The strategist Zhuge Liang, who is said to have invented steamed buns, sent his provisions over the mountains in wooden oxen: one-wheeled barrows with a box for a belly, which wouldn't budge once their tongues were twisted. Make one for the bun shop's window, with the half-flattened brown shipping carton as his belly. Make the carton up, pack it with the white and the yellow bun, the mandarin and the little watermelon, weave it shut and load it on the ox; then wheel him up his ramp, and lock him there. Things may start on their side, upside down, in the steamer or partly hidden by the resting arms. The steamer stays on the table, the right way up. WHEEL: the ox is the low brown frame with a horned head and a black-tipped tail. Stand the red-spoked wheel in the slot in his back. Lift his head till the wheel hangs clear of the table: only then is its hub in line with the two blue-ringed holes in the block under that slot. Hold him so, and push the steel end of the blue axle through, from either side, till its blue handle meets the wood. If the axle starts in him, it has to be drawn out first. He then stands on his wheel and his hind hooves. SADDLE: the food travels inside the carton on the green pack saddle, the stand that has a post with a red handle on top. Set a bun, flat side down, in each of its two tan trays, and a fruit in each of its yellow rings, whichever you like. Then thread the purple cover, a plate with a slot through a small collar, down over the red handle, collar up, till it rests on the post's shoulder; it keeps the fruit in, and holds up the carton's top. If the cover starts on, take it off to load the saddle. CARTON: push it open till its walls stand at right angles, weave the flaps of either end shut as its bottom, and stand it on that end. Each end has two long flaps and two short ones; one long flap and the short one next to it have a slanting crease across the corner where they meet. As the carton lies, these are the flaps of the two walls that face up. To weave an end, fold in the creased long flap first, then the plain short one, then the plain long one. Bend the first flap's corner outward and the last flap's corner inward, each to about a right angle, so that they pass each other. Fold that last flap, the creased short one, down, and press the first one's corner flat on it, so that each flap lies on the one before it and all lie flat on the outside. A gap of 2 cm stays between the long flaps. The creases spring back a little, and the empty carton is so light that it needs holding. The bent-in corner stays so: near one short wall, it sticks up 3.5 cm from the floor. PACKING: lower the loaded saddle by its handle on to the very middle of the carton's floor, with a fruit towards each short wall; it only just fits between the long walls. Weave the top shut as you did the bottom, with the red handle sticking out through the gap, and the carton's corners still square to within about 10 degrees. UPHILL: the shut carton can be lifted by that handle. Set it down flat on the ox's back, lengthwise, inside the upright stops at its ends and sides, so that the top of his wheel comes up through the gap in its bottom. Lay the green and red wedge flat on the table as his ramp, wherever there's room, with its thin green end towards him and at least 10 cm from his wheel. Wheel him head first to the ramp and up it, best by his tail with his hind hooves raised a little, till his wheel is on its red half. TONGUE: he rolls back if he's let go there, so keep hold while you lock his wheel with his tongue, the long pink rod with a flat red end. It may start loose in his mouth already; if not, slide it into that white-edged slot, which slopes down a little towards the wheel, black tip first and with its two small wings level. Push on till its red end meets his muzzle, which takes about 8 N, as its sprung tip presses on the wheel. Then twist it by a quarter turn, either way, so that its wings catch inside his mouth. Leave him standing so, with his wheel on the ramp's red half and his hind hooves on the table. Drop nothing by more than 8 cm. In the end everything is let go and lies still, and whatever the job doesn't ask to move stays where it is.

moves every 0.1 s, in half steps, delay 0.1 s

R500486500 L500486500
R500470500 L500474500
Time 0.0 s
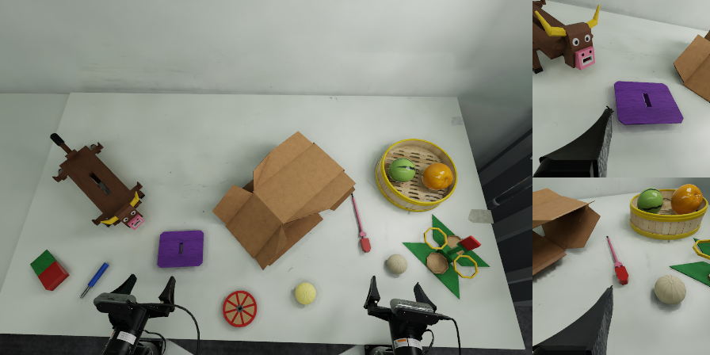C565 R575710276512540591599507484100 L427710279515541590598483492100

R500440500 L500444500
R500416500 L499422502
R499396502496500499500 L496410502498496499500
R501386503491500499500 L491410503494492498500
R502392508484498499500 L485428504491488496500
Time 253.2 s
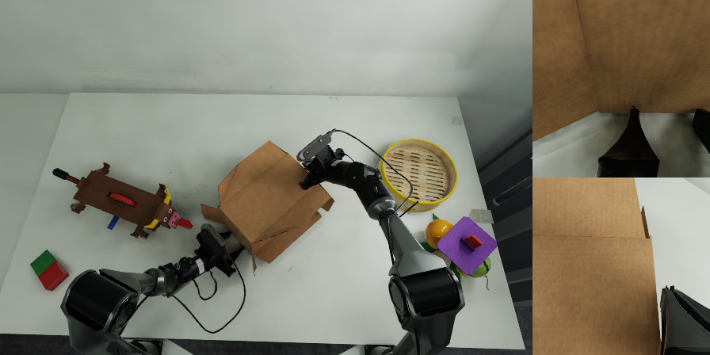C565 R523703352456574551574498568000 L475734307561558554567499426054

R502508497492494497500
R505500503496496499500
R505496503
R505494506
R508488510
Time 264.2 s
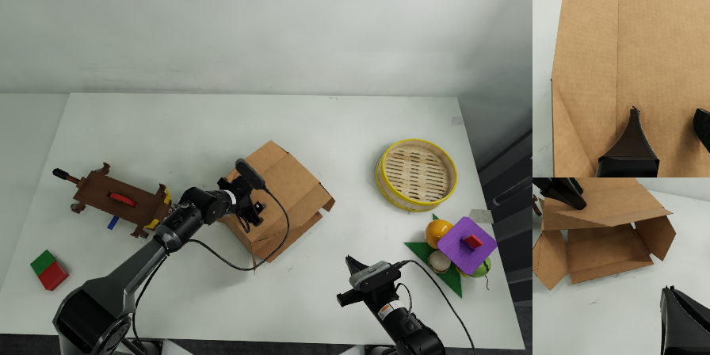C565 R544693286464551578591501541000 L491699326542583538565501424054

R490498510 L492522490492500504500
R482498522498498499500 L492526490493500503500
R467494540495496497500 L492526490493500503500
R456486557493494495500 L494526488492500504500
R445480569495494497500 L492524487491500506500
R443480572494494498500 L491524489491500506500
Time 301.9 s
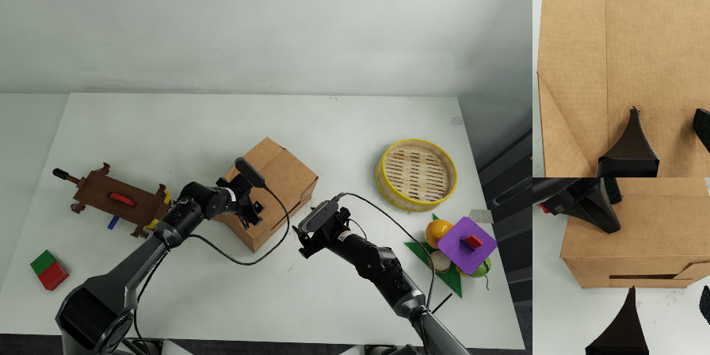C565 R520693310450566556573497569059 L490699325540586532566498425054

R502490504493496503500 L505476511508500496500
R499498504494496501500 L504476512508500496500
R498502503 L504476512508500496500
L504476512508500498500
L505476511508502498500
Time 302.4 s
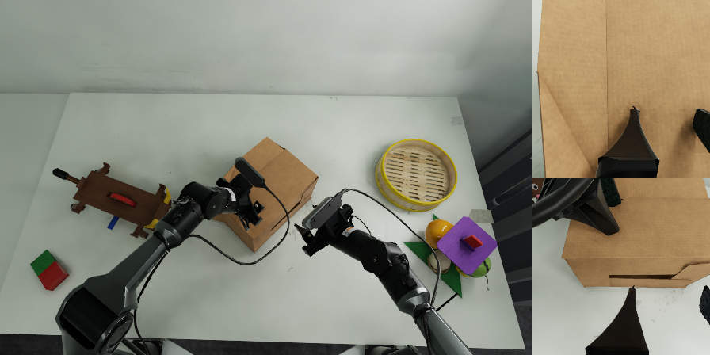C565 R521692311448566554571498570059 L490699325539586532566498425054

L504476512509500497500
L504476512508500496500
L504476512508500496500
L505476511507500497500
L505476511508502498500
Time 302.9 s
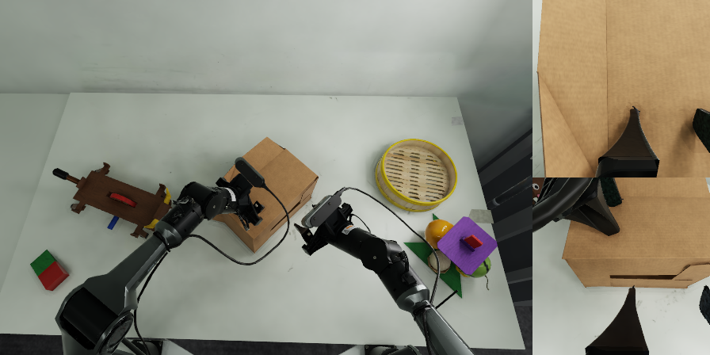C565 R521692311448567553571500570059 L489699325539586532566498425054

L505476511509502497500
L505476511509500497500
L504476512509500497500
L504476512507500497500
L502478511507500497500
L505476511507500497500
L505476511509500497500
L504462512509500497500
L504448512508500496500
L503434509508500496500
L507418507512502494500
L507414493518504488500
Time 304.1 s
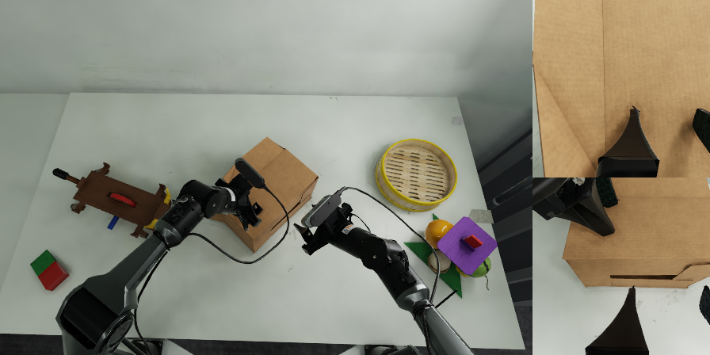C565 R521692311448567553571500570059 L489698322537589528566496425054

L505414475520506485500
L504412452524508480500
L509412438523510477500
L513414443524510475500
L513414443525510474487
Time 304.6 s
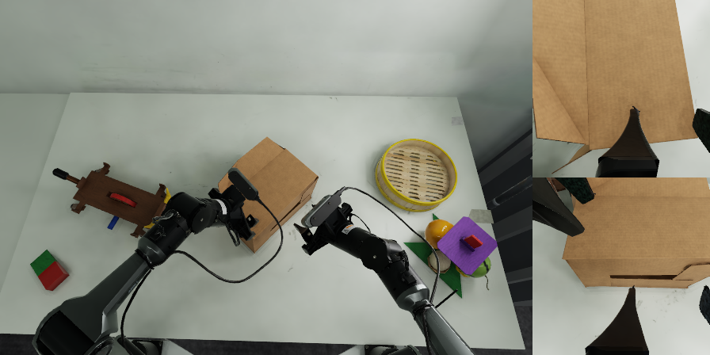C565 R521692311448567553571500570059 L486692311542586528562495422054

L512414440525510474487
L511412435527512472493
L512420458524508475500
L512420458523508474500
L511418449523508474500
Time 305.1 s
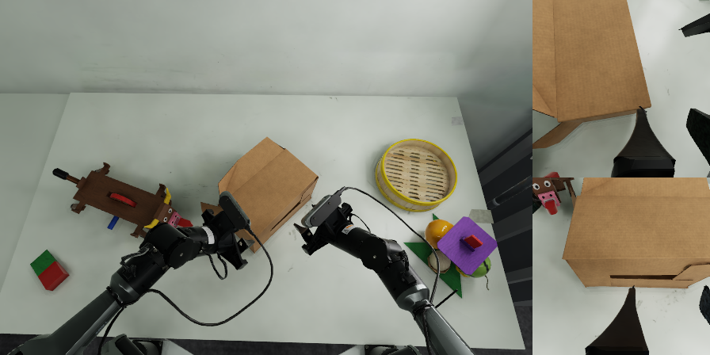C565 R521692311448567553571500570059 L486686297551581529556494418042

L510414436524510473500
L509422455522506476500
L509422455520506475500
L506420449521506473500
L505418440522508472500
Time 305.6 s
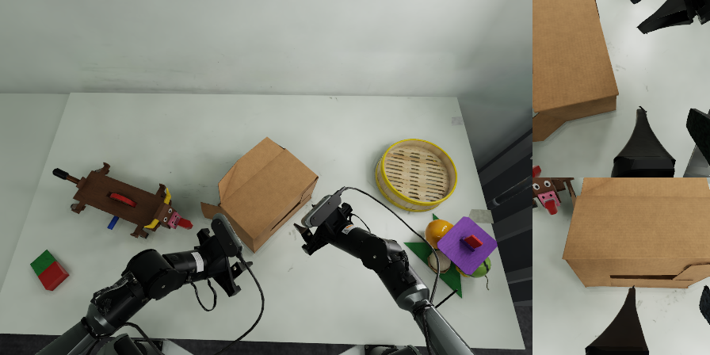C565 R521692311448567553571500570059 L486680283559576528550493414042

L505424457522506476500
L504428466522504476500
L506430470519504476500
L505430472519502476500
L506430477518502478500
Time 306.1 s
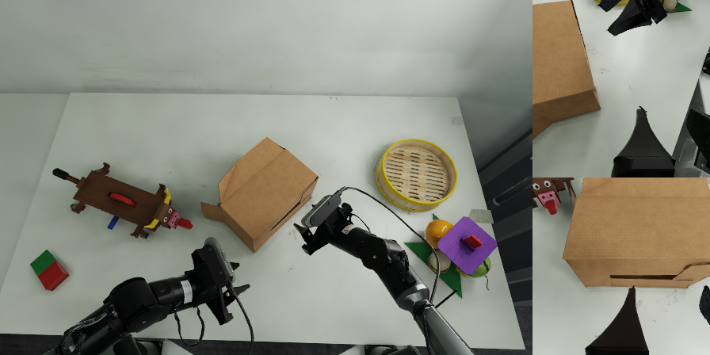C565 R521692311448567553571500570059 L485676272564571528545494411042

L504434483518502478500
L506438492515502479500
L507440493515502479500
L508440491515500479500
L507440490515500479500
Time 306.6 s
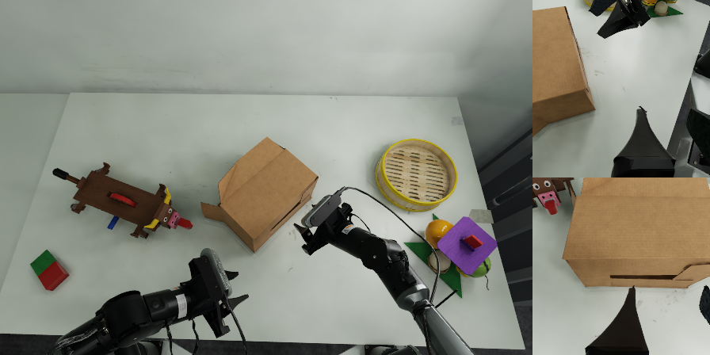C565 R521692311448567553571500570060 L485674268566570528544495410042

L506438492515500479500
L507436493513502477500
L507440497513502477500
L507442500512502479500
L508444503512500479500
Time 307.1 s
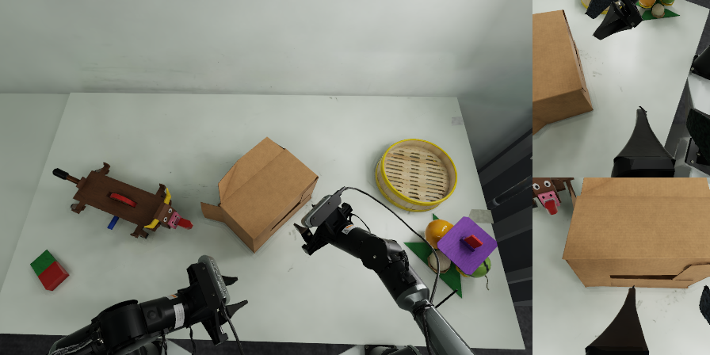C565 R521692311448567553571500570060 L484673266567569529543496410042

L508444503512500479500
L509444504512500479500
L509444504512502479500
L508444506512502479500
L508444506512502479500
